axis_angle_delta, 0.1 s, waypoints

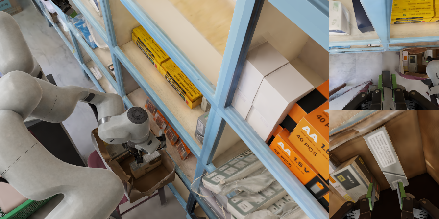R 246 -48 -261, -7 1 -100, -31 -95 1, 44. L 225 301 262, 37 4 -93, 11 -99 0, 17. Camera 98 -555 1050, 24 43 -87, 87 -49 0

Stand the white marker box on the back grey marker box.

right position: -1.1 -1.7 0.8; rotation: 0.05 0.26 0.96 18.7; gripper: 7.1
left position: 0.0 0.0 0.0; rotation: -0.10 -0.92 0.37 0.3; gripper: 1.7
